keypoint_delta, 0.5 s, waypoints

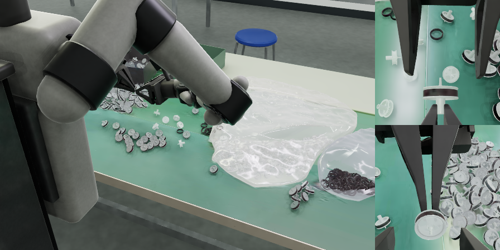R -142 559 1048, -84 26 47, 49 2 87, 44. L -178 568 1069, 75 56 -35, -43 1 -90, 4. Camera 692, 0 55 83, 100 0 0

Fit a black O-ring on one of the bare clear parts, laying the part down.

R537502475559562565582575514 L496514486447560529444561520
